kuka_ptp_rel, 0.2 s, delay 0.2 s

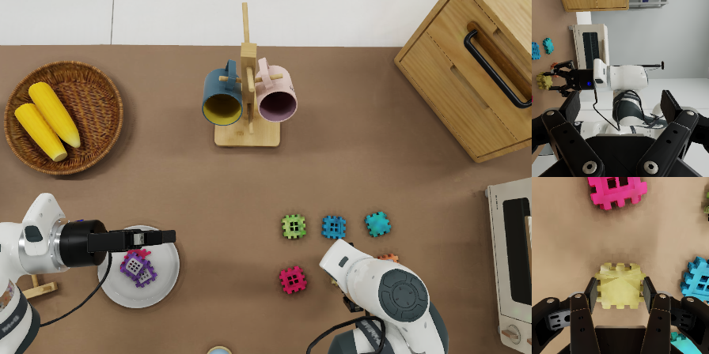R joints -12 -3 39 -147 8 145 -73, 391 -174 34, -2 4 -100, 99 10 -1, 53. L joints 1 -1 2 -136 -89 89 46, 483 158 291, 6 -100 -1, -2 -1 100, 87. Camera 487 4 911, 15 -1 -99, -2 -100 1

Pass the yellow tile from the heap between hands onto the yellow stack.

R: PTP_REL {A1 -0.01, A2 0.12, A3 0.03, A4 0.21, A5 -0.21, A6 -0.42, A7 0.01}
R: GRIP(42.3)
L: PTP_REL {A1 0.05, A2 0.03, A3 -0.05, A4 0.11, A5 0.08, A6 0.06, A7 -0.09}
L: GRIP(87.5)
